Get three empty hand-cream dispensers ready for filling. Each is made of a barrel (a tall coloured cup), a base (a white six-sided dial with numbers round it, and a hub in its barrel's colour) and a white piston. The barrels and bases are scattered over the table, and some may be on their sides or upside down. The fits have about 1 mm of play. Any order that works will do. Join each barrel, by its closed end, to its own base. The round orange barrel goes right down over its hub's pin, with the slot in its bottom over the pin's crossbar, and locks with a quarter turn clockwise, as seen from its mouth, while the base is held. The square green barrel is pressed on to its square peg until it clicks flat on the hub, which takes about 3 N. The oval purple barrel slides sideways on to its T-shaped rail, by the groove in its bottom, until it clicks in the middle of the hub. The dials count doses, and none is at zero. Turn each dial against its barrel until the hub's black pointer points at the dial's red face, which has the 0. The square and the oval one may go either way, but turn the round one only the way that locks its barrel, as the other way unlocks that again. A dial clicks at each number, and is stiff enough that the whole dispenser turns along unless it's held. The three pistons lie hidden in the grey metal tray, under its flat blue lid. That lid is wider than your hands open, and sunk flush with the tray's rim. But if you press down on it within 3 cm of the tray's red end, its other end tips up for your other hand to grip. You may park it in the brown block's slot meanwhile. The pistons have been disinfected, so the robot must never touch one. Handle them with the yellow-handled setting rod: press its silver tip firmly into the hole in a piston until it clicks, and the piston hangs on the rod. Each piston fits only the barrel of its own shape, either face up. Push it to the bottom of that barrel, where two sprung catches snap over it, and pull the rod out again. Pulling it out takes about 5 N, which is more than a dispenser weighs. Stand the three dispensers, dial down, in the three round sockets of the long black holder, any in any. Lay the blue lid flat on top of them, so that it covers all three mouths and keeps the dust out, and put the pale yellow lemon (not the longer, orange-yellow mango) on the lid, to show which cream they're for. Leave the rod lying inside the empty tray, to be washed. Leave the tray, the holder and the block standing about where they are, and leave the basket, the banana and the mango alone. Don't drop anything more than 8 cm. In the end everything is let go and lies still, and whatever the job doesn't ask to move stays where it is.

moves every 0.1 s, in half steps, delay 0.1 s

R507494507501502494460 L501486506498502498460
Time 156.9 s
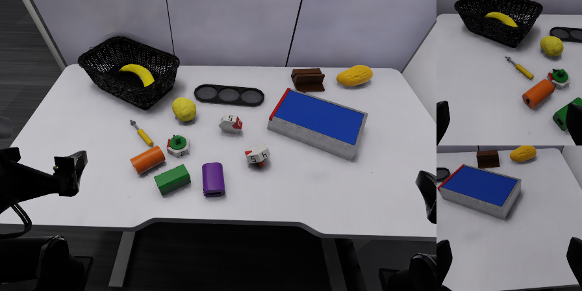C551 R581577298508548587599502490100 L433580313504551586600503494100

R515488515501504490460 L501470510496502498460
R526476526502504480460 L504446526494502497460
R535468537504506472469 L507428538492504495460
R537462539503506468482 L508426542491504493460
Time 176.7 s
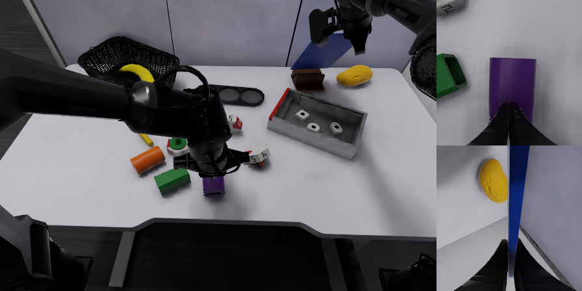C551 R585584405548572550497444583004 L495620330497597526600502507000

R500490502
R500492500
R502494500
R502494500
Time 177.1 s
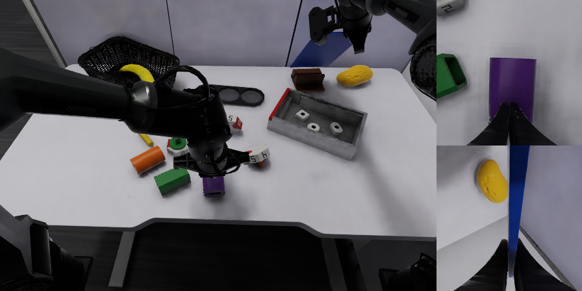C551 R585583406548572550498444583004 L495620330497597526600502507000

R502494500
R502496500
hold
hold
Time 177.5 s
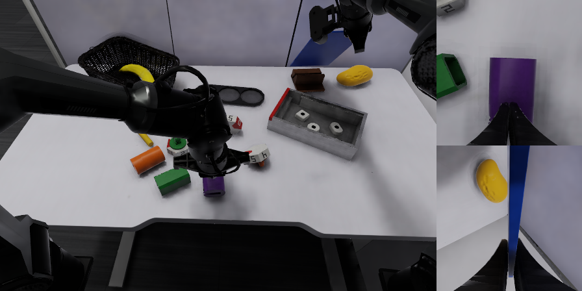C551 R585583405548572551498443582004 L495620330497596526600502507000

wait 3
R500506498
R500510496
R501520492
R501528488
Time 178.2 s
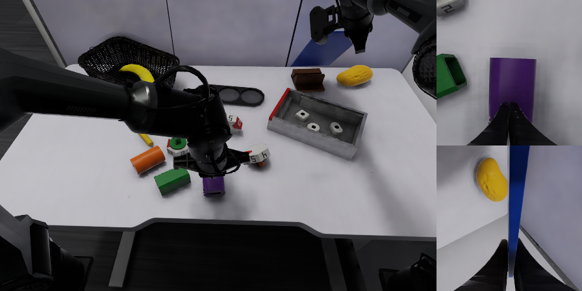C551 R586583405548571551498443582004 L495620330497596526600502507000

R499530486
R499526486
R499522486
R497518486
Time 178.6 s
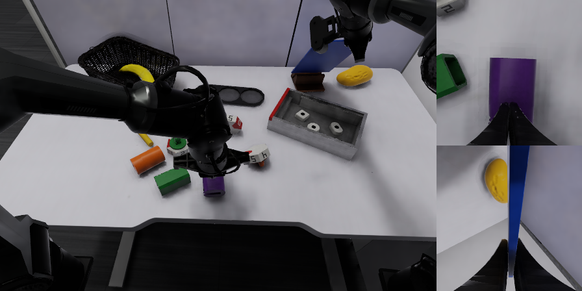C551 R586587402549572550498443582004 L495620330497596526600502507000

R497516488
R495514492
R496516496
R496518498
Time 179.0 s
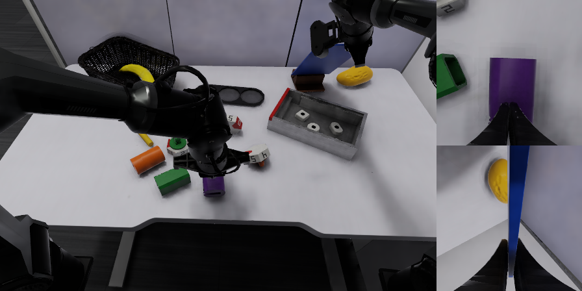C551 R586589401549571551498442581004 L495620330497596526600502507000

R498520502
R501524506
R499526512
R499528516
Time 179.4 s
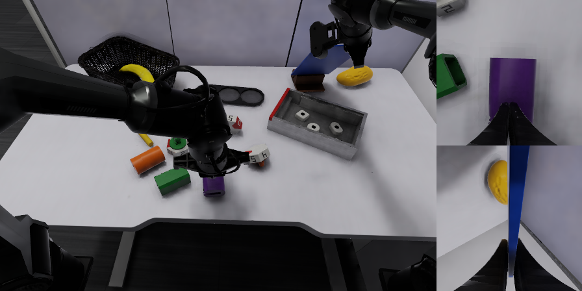C551 R586590401548571552498442581004 L495620330497596526600502507000

R499524514
R499520514
R499518516
R498518518
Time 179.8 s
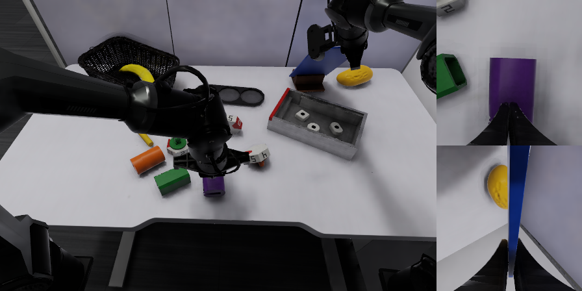C551 R586592403548571552498442581004 L495620330497596526600502507000

R499516516
R499514514
R501510510
R501508506
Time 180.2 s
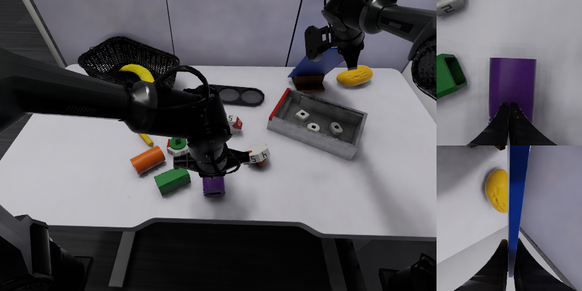C551 R585593405548571552497442582004 L495620330497596526600502507000

R502506502
R502506502
R502506502
R502506502
R502506502
R502504502
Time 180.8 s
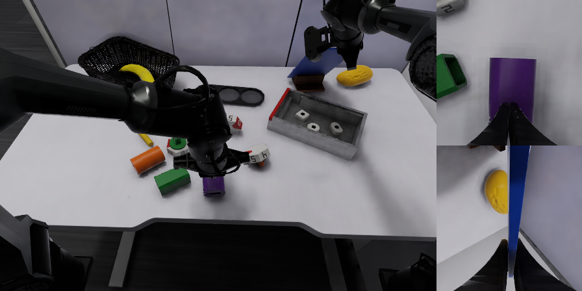C551 R585594406548571552497443582004 L495620330497596526600502507000

hold
hold
hold
hold
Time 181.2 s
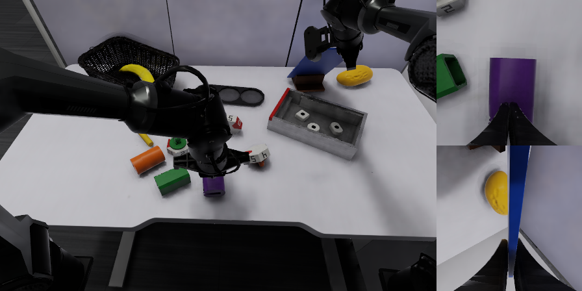C551 R585594406548571551497443582004 L495620330497596526600502507000

L500500500500500500540
L500500500500500500540
L500500500500500500540
L500500500500500500540
L500500500500500500526
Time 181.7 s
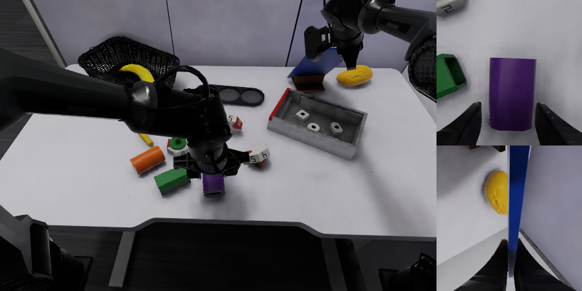C551 R585594406548571551497443582004 L495620330497596526600502507053

L500500500500500500510
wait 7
L502508500
L504518502
L506534501
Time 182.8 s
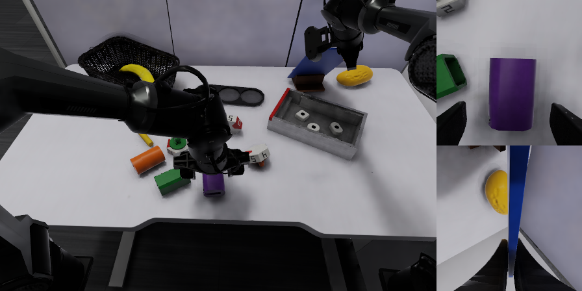C551 R585594406548571551497443582004 L495621330497596526600501507071

L504546502
L502546498
L498544496
L496538496
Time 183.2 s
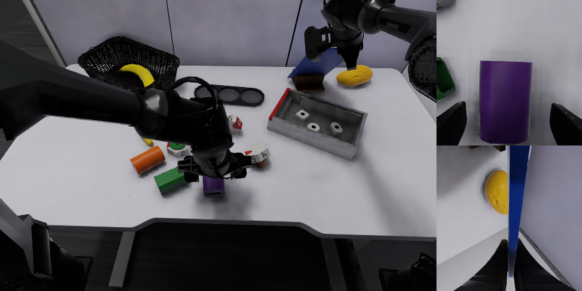C551 R585594406548571551497443582004 L496625331498596527600500508071

L494534497
L494532497
L494530495
L494530495
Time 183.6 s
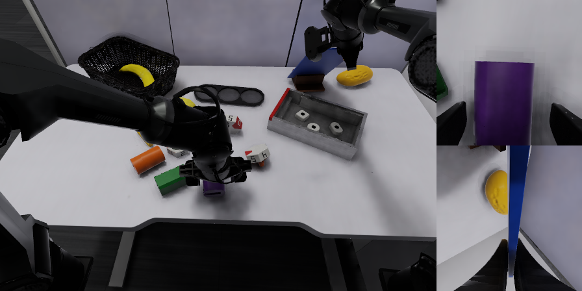C551 R585594406548571551497443582004 L497629331498596527600500507071

L492530495
L492526495
L492520495
L492514495
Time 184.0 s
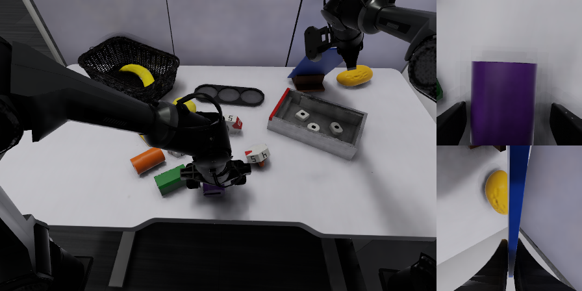C551 R585594406548571551497443582004 L497631331498596527600500508071

L492512495
L492512495
L494510495
L496508496
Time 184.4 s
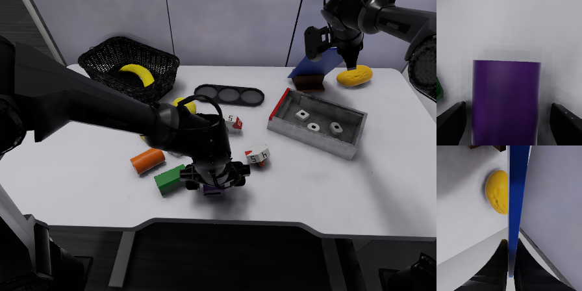C551 R585594406548571551497443582004 L496633330497596526600501508071

L498504498
hold
hold
hold
R500500500500502498532 L500500500500500500460
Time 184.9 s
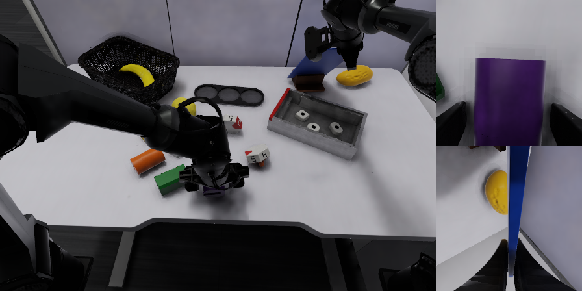C551 R585594406548571551497443582004 L496633330497596526600501508071

R500500500500502498532 L500500500500500500460
R498500498500502500523 L500500500500500500460
R498504500500500500505 L500500500500500500460
R498504500 L500500500500500500460
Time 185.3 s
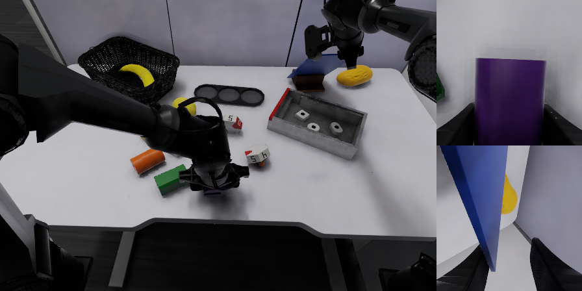C551 R585594406548571551498442582035 L496633330497596526600501508050

L500500500500500500460
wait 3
R494496495 L500490500
R487490489 L500482502
R478478476498500502500 L502468502500504498490
R469464465 L506454501500506496490
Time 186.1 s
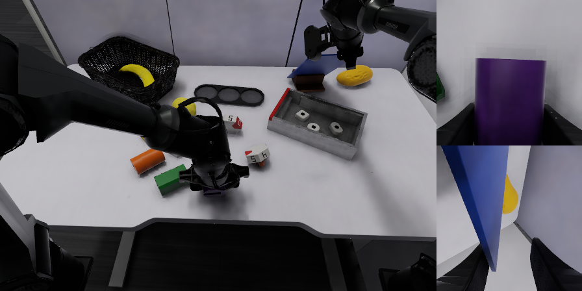C551 R584593405549571551498443582035 L495633330496596526600502507050

R462464449497502512500 L516450499501514490490
R455472440494504523500 L524454496501522486490
R450490430491508535500 L530468493502530482490
R447504424487508541500 L533482491502536478490
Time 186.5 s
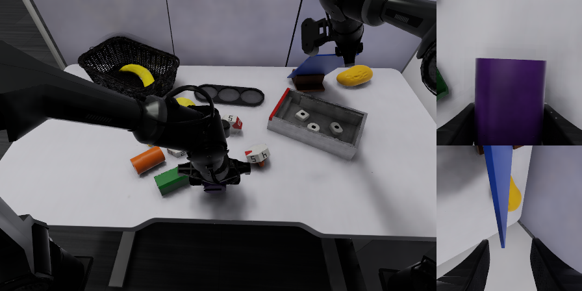C551 R579588399545574550503443582035 L497627330502596526600498498050

R445512422486508545500 L535488491506540475490
R441512421486510547500 L535486491508540473490
R437508421486510549500 L536482493512540473490
R435506423486510549500 L538478495514538473490
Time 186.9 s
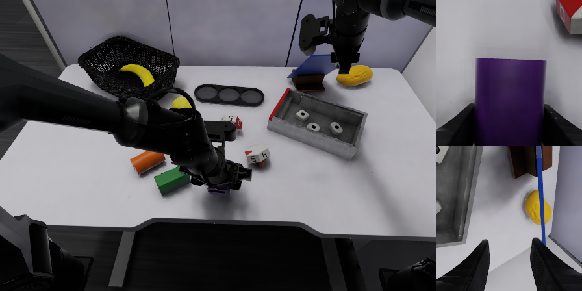C551 R570589385526588541523454586035 L501627328520594526596487474050

R451502446491506535500 L530478499510526479490
R451500446491506535500 L528474502512524479490
R447498438489508537500 L526470502516526479490
R455498448491506531500 L522472500514522481490
